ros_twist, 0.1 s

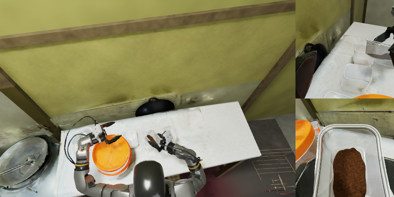R 287 -35 228, 60 74 -29, 67 -67 -32, 70. L 313 162 327, 42 -90 -11, -90 -43 0, 81. Camera -100 7 1187, 57 -2 -82, -7 -100 -2

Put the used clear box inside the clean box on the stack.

right_twist: {linear: {x: 0.079, y: -0.077, z: -0.047}, angular: {x: -0.56, y: 0.15, z: -0.48}}
right_gripper: {position: 0.068}
left_twist: {linear: {x: -0.008, y: -0.008, z: -0.008}, angular: {x: -0.04, y: 0.03, z: -0.06}}
left_gripper: {position: 0.082}
